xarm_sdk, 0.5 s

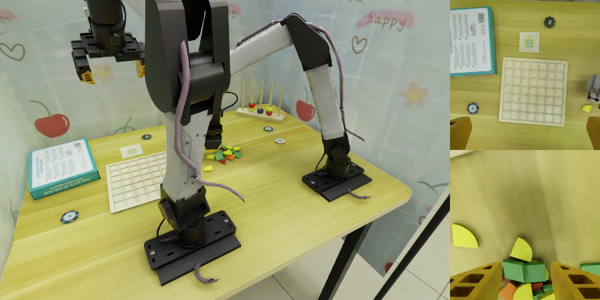R 274 54 51, 7 8 -99, 95 -30 5, 40. L 274 281 312, 47 2 -88, 2 -100 -2, 94. Camera -331 327 474, 73 -40 -56, -48 -88 0
right.set_servo_cartesian([274.4, 54.4, 50.6, 177.3, -5.4, 73.0])
right.set_gripper_position(360)
left.set_servo_cartesian([273.7, 280.9, 311.6, -178.9, -28.1, 0.6])
left.set_gripper_position(850)

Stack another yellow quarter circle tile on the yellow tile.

right.set_servo_cartesian([266.9, 32.2, 66.9, 173.8, 0.3, 76.6])
right.set_gripper_position(302)
left.set_servo_cartesian([273.7, 280.9, 311.7, -178.9, -28.1, 0.6])
